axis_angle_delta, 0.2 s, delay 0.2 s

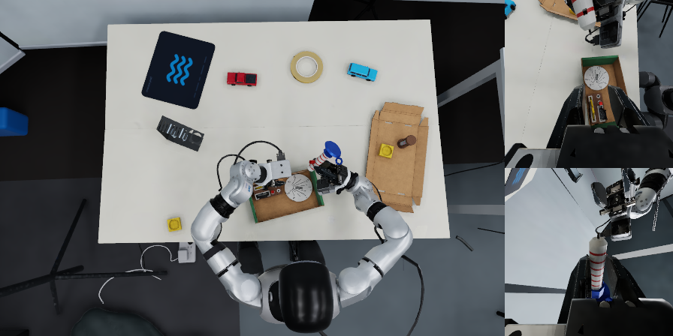R 338 -82 212, 41 83 38, -81 14 57, 22. L 309 17 174, -3 -67 -74, -99 -7 10, 32. Camera 224 109 1222, 11 0 -99, -4 -100 0

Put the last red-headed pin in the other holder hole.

right position: 0.0 0.0 0.0; rotation: -0.52 -0.79 -0.34 0.1; gripper: 0.0
left position: 1.8 -2.1 4.8; rotation: -0.77 0.25 0.58 19.2; gripper: 3.2
